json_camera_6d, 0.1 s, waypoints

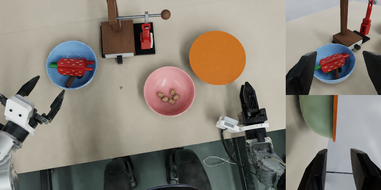R 263 -19 765, -13 -97 22, -2 -22 -97, 30. L -207 -17 670, 47 -79 39, 87 49 -3, 60. Camera 816, 0 -19 -98
{"right": {"position": [0.263, -0.019, 0.765], "rotation": [-0.991, 0.133, -0.006, -0.024, -0.223, -0.974], "gripper": 0.030}, "left": {"position": [-0.207, -0.017, 0.670], "rotation": [0.166, -0.353, -0.921, 0.869, 0.494, -0.033], "gripper": 0.060}}

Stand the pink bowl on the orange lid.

{"right": {"position": [0.243, -0.013, 0.747], "rotation": [-0.984, 0.157, -0.082, 0.031, -0.302, -0.953], "gripper": 0.031}, "left": {"position": [-0.207, -0.017, 0.669], "rotation": [0.173, -0.351, -0.920, 0.871, 0.491, -0.023], "gripper": 0.060}}
